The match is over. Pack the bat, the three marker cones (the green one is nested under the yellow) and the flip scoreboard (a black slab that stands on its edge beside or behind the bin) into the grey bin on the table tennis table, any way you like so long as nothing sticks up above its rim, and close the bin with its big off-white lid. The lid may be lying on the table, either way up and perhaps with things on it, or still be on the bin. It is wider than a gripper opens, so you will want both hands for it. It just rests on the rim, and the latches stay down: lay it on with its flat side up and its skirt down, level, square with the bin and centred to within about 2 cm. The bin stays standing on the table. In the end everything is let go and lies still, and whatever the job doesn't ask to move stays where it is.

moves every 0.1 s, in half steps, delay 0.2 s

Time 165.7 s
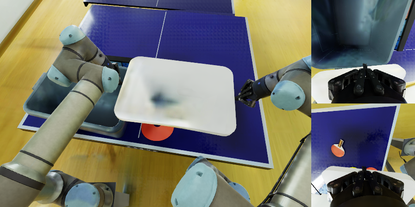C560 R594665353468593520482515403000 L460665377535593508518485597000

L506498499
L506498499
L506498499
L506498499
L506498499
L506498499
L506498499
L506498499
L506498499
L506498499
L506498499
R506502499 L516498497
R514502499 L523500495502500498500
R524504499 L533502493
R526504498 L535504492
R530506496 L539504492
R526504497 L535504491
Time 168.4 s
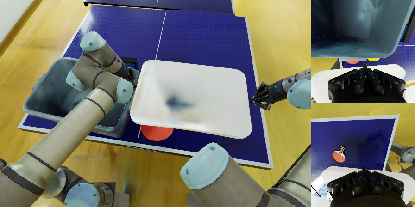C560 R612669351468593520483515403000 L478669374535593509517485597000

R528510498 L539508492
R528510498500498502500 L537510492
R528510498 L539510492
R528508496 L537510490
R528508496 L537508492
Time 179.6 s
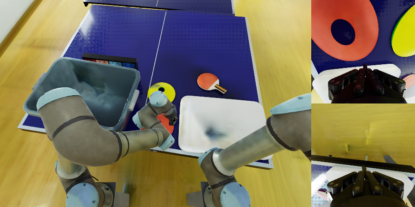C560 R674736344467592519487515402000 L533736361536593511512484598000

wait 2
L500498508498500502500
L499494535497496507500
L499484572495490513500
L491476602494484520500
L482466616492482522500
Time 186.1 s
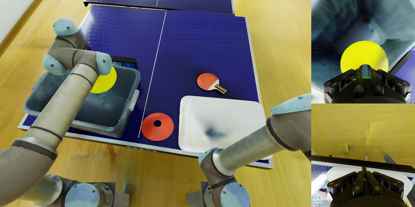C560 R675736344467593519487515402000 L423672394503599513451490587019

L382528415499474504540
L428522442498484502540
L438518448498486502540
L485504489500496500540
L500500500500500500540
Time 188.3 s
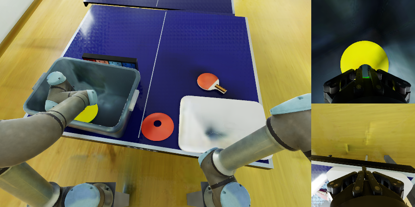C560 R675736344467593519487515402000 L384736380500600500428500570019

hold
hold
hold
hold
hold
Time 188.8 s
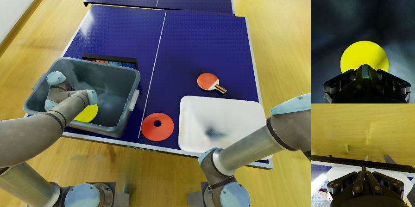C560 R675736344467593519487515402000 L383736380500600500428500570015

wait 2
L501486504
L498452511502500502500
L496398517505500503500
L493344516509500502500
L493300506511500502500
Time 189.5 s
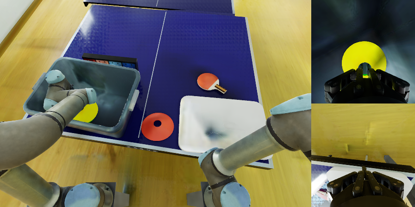C560 R675736344467593519487515402000 L383729381500600501428499570015

L495268487513500503500
L496250462513500503500
L499246437513500503500
L500258414511500504500
L503282397511500504500
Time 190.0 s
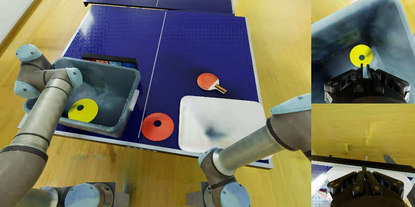C560 R675736344467593519487515402000 L382678376498599510428491569015

L502318395509500504500
L503362409509500502500
L502416440
L502462471
L501490494
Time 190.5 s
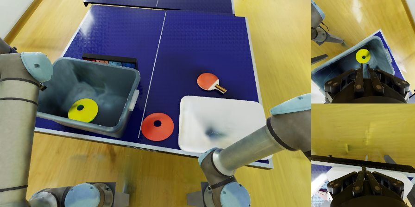C560 R675736344467593519487515402000 L382640355495598517428485568015

hold
hold
hold
R497498507500492498500
R491492526501476494500
R483484555503454485500
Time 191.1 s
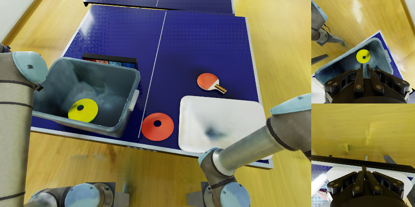C560 R675736344467593518488515402000 L382638355495598517428485568015

R473478584504432481500
R461472606505414476500
R449464623505404474500
R436460630506398472500
R428456630507400474500
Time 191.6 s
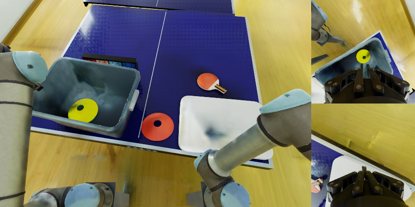C560 R669731360474596507534516407000 L382638355495598517428485568015

R424458623505404476500
R427460608502418481500
R438468583501436485500
R458480552500460492500
R480492523501482496500
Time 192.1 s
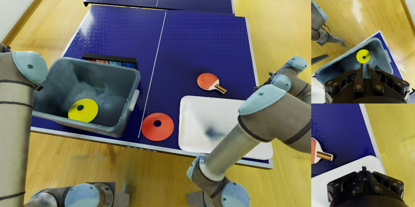C560 R654721387491600498589507455000 L382638355495598517429485568015

R493500508
hold
hold
hold
hold
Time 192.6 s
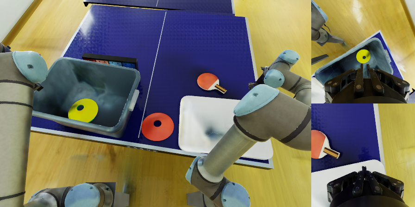C560 R650719391494600498594505466000 L382638355495598517429485568015

R500500500500500500540
R500500498500500500540
R500500498500500500540
R500500500500500500540
R500498500500500500540
R500498500500500500529
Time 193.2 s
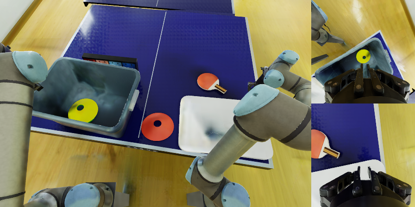C560 R650719391494600497594505467042 L382638355495598517429485568015

R500500500500500500516
hold
hold
hold
R493502508498492498500
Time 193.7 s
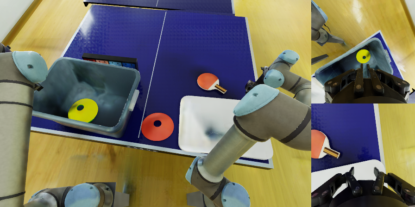C560 R650719391494600497594505467071 L382638355495598517428485568015

R476506530493472497500
R445514559486446493500
R416524585480422492500
R391528601475406489500
R376530606471396490500
R366528600471396490500
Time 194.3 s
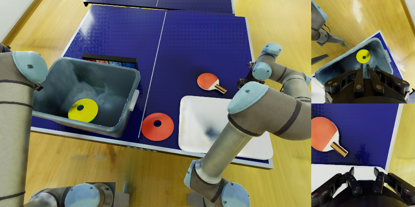C560 R637722405503599486600498509071 L382638355495598517428485568015

R369528587474406491500
R388522567478426492500
R423516543485452495500
R465508518491478498500
R491506504498494498500
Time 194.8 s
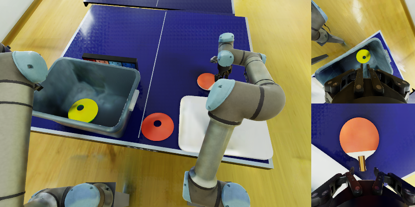C560 R610727423523594476572500569071 L382638355495598517428485568015

hold
hold
hold
hold
hold
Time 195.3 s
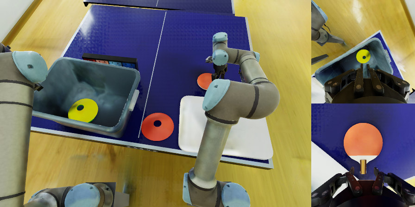C560 R609727424525594476570500571071 L382638355495598517428485568015

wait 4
R509530492
R525588474
R531612465
R521574473
R507522492
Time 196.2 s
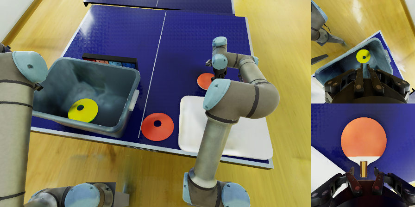C560 R612740420525594476570500571071 L382638355495598517428485568015

hold
hold
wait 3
R502498500500502500460
R500498500500502500460
R500498500500502500460
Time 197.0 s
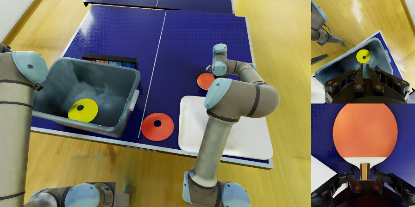C560 R613743419525594476570500571069 L382638355495598517428485568015

R500498500500500500460
R498498500500500500464
R498496500500500500470
R498496500500500500470
R498496500500500500470
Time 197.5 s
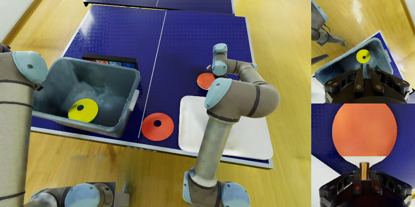C560 R613742419524594475571500570030 L382638355495598517428485568015

hold
hold
R482460500504502499490
R433370494507506496490
R376260473513512493490
R399310477511508494490
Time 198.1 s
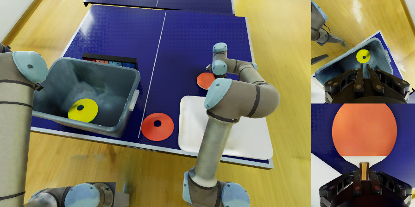C560 R610735418525594477572499570030 L382638355495598517428485568015

R391294452513510493490
R393304431511510494490
R405324439511510496490
R446400458508506498490
R483470485
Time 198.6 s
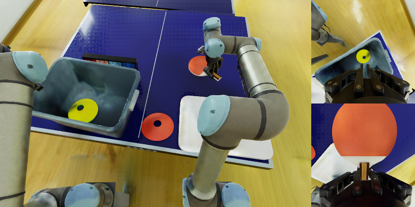C560 R583686407528595483577488563030 L382638355495598517428485568015

R485474487
hold
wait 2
R478500503
R417496505501496506490
R329490506504494511490
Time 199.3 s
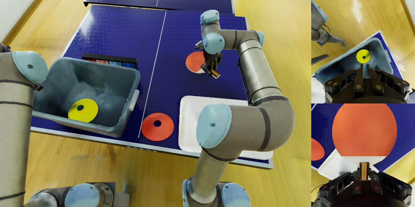C560 R581682405528595484578487562030 L382638355495598517428485568015

R245484493504492518490
R182478466503490522490
R280484467501492514490
R264480438499492516490
R234476404496494517490
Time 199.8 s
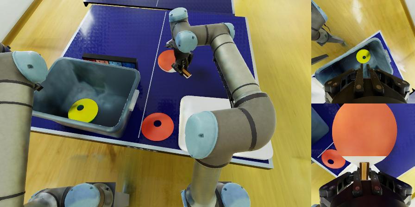C560 R535678403518598488575494566030 L382638355495598517428485568015

R258478411495494515490
R280478390493494514490
R285474364493494514490
R308478377492494512490
R350480383491496508490
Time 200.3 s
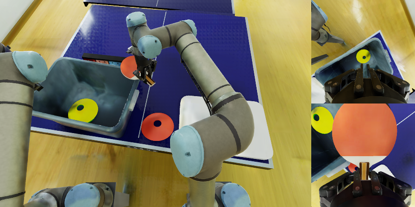C560 R477672379506599485571506570030 L382638355495598517428485568015

R379484395491496506490
R376482390493494508490
R448494450
R489500488
hold
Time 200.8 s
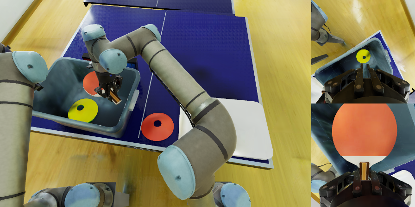C560 R450669357501598480568514572030 L382638355495598517428485568015

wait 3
R489542504497504497490
R468646513495512487490
R448780513490520473490
R462726506493514479490
R472750485493514477490
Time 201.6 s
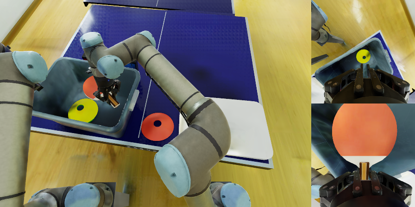C560 R446691359507597478573510567030 L382638355495598517428485568015

R485746468495514477490
R489720470495514478490
R499626478497508486490
R502542491
R500534492
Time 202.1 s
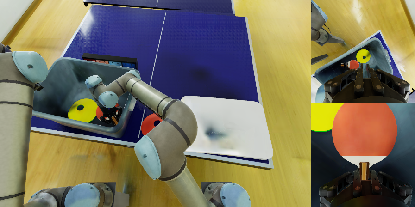C560 R442736355519594473581501559030 L382638355495598517428485568015

R500504498
hold
hold
R500502498500500500520
R500500498500500500520
R500500500500500500520
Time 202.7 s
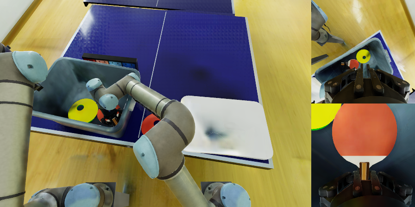C560 R442741354520594472581500559030 L382638355495598517428485568015

R500498500500500500513
hold
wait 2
R499464513504508501500
R495376544511526506500
R497262574521550510500
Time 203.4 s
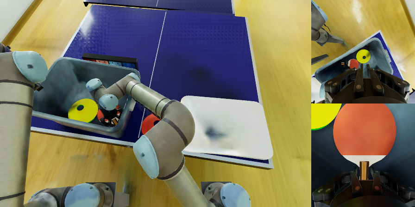C560 R442740354520594472581500558051 L382638355495598517428485568015

R498308560514540509500
R512288548515544511500
R524290536515544511500
R530276535517546511500
R517390513508524507500
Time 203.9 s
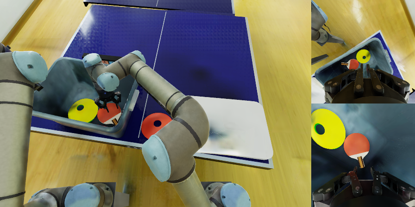C560 R443693367504598480596501527051 L382638355495598517428485568015

R505474503500506502500
hold
hold
hold
R514498509500502500500
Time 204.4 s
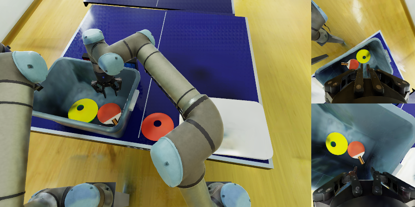C560 R445679368500599483598503517051 L382638355495598517428485568015

R553488529500510500500
R615472559500522502500
R677452581500534502500
R727444586501544504500
R766440576501550504500
R794444554501556504500
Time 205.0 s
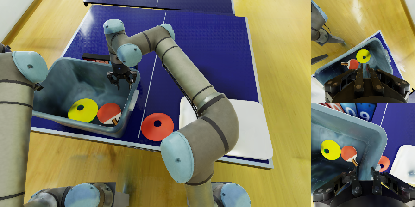C560 R473672381496598483600504499051 L382638355495598517428485568015

R694462526500538502500
R697466505501540504500
R713470483501546504500
R788466461501562506500
R756474435503560503500
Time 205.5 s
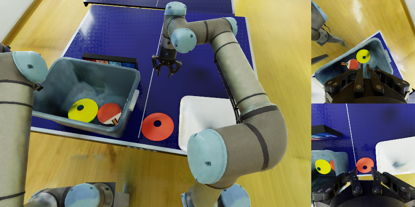C560 R527663387487598487593507463051 L382638355495598517428485568015

R722484420503554503500
R680492414502548502500
R639498423503540503500
R599502436502532502500
R559502459502520502500
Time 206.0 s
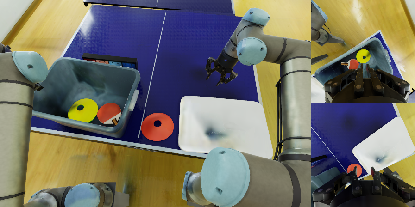C560 R575660370481598495570510429051 L382638355495598517428485568015

R524500480500508500500
R505500495
hold
hold
hold
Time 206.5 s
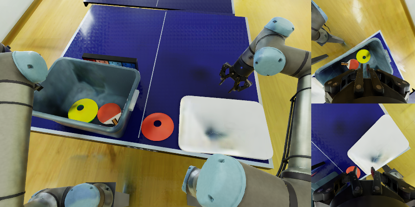C560 R582660365480598497564511424051 L382638355495598517428485568015

hold
R500498500500500500460
R500498500500500500460
R500498500500500500460
R500500500500500500468
R500500500500500500485
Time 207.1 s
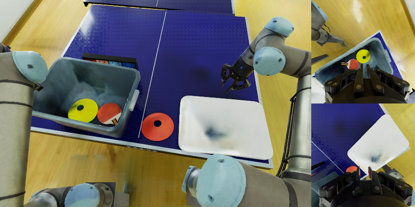C560 R582660365480598497564510424016 L382638355495598517428485568015

R500500500500500500492
hold
hold
R516510507500504500500
R562540522498514502500
R626586536497528507500
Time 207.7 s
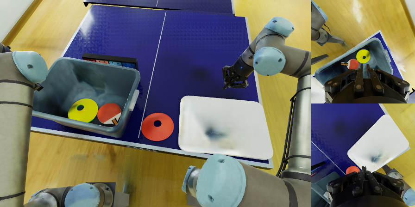C560 R582660365480598497563510423000 L382638355495598517428485568015

R690632537494542511500
R737668519495552513500
R664618504496536509500
R675630477498538509500
R692650451498544511500
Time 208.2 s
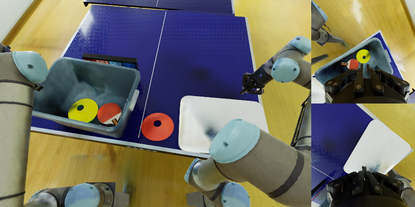C560 R622688371473596501537511408000 L382638355495598517428485568015

R673636451498540511500
R653630430498538511500
R646634409500540510500
R676670374501550514500
R622632392503540512500
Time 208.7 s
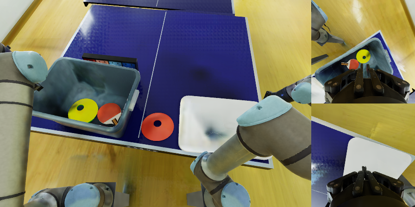C560 R658717358467594509507512401000 L382638355495598517428485568015

R570582428502524508500
R529538465500512502500
R506510491
hold
hold
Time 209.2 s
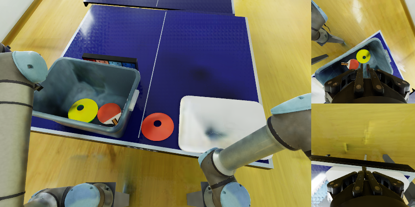C560 R675735343465592516488513402000 L382638355495598517428485568015

hold
L509504506500504500500
L534516525498516502500
L575534554499536504500
L618552575498554509500
L659566585498570511500
L694578583499582513500
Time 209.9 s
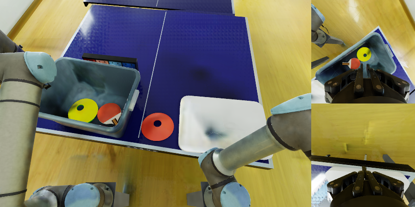C560 R675735343465592516487513402000 L394643362496598517442484580015

L724586571499590513500
L744592550499594515500
L756594523499596515500
L753592495501594514500
L737588470501588514500
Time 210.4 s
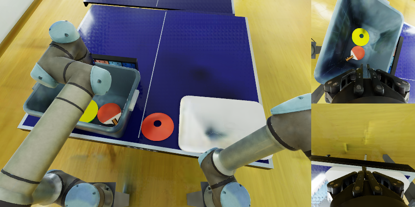C560 R675735343465592516487513402000 L444662376498598518509482598015

L709578453503578512500
L675568446502566510500
L631550452502552508500
L581532466501532506500
L534514485500514502500
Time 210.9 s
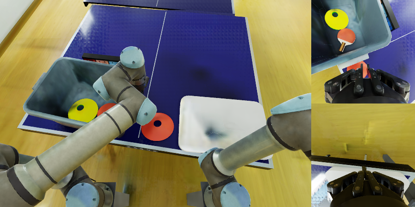C560 R675735343465592516487513402000 L489679367501598520563484576015

L507504496
hold
hold
hold
L500500500500500500485
L500500500500500500485
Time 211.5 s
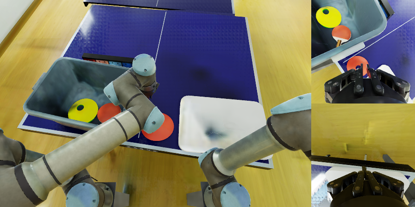C560 R675735343465592516487513402000 L493681365501598520568484572015

L500500500500500500485
hold
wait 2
L521558491494506501500
L559684461478516503500
L575794421462524506500
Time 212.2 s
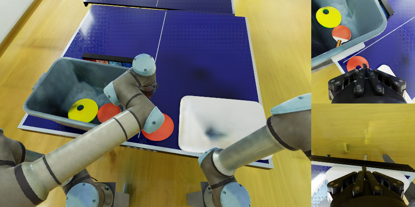C560 R675735343465592516487513402000 L494682365501598520568485571000

L549720432470518504500
L521646444478512503500
L506552478492504500500
L503544483494502501500
hold
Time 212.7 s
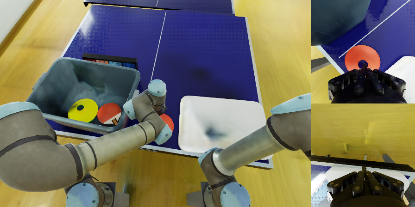C560 R675735343465592516487513402000 L504726353500600499577500564000

hold
hold
hold
L502520500
L502560500
L500578498
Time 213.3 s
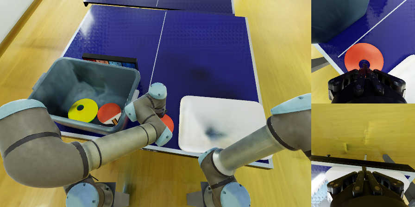C560 R675735343465592516487513402000 L504726353500600500577500564000

L500554498
L500518498
hold
hold
hold
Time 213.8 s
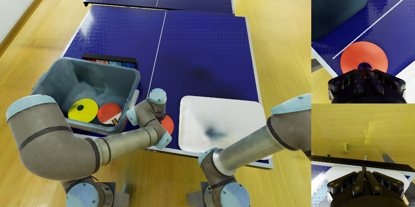C560 R675735343465592516487513402000 L504736352500600500577500564000

L500500500500500500540
L500500500500500500540
L500500500500500500540
L500500500500500500540
L500500500500500500540
L500500500500500500540
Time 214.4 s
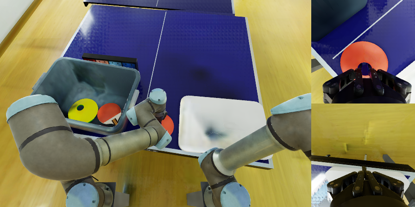C560 R675735343465592516487513402000 L504736352500600500577500564021

L506480507500500498540
L518428525498498492540
L528350547498494482540
L528278562498490474540
L512228557500488469540
